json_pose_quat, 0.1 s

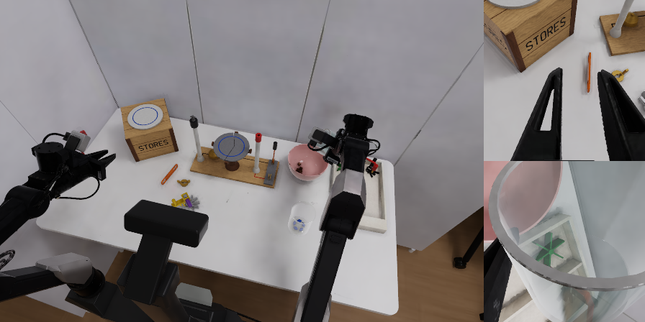R 563 -338 169, 66 17 -73, 74 -29 60, 84. L 283 299 277, 89 -17 -42, -18 -98 1, 28. Camera -138 -195 965, 57 14 -81, 24 -97 0
{"right": {"position": [0.563, -0.338, 0.169], "rotation": [0.150, 0.730, 0.576, 0.335], "gripper": 0.084}, "left": {"position": [0.283, 0.299, 0.277], "rotation": [0.053, 0.840, -0.075, 0.535], "gripper": 0.028}}

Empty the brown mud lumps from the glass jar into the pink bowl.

{"right": {"position": [0.551, -0.318, 0.177], "rotation": [0.104, 0.777, 0.491, 0.379], "gripper": 0.044}, "left": {"position": [0.283, 0.299, 0.276], "gripper": 0.029}}
